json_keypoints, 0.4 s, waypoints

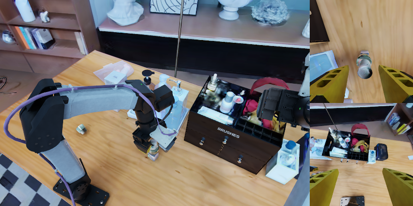R 260 -272 391, 70 -5 -71, 0 -100 7, 93. L 230 52 103, -1 -19 -98, -97 26 -4, 61. Camera -110 -101 705, 63 27 -72, 40 -92 0
{"right": {"points": [176.0, -266.2, 476.4, 259.8, -216.0, 386.8, 260.2, -328.5, 395.1]}, "left": {"points": [231.1, 75.2, 221.0, 190.9, 62.6, 101.6, 268.8, 41.7, 104.9]}}

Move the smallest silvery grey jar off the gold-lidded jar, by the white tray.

{"right": {"points": [175.8, -266.1, 476.3, 259.6, -215.8, 386.6, 259.9, -328.5, 394.8]}, "left": {"points": [229.4, 75.9, 218.6, 188.4, 64.0, 99.6, 265.1, 43.1, 101.9]}}
